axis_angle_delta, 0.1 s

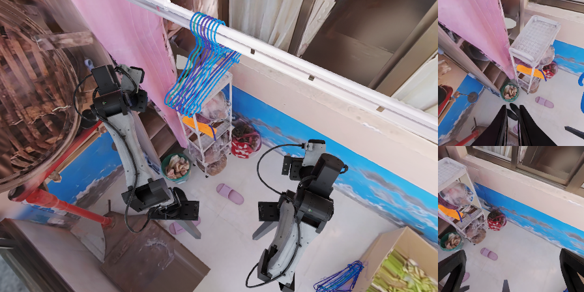R 117 -242 1335, 81 -13 -57, -11 -99 7, 98. L 314 314 1400, 71 -2 -70, -13 -99 -11, 14. Camera -199 15 2034, 45 3 -89, 2 -100 -2

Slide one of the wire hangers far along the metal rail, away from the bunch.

right position: -6.3 -2.3 -1.2; rotation: -0.18 -0.35 -0.92 10.5
left position: 1.3 -7.0 4.8; rotation: -0.23 -0.92 -0.33 16.3; gripper: 1.4
